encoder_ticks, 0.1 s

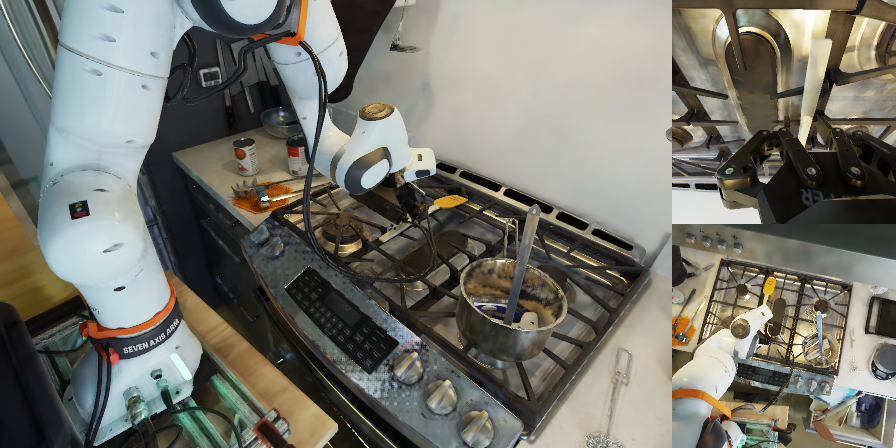R joints -16 26 5 -130 0 182 -4, 622 -110 74, 40 -5 -91, 12 99 0, 42. Camera -75 -523 631, 58 57 -59, 69 -73 -2
1870,2345,2109,563,2050,4114,1997,42

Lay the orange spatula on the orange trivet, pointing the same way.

1888,2380,2096,595,2050,4118,2003,42
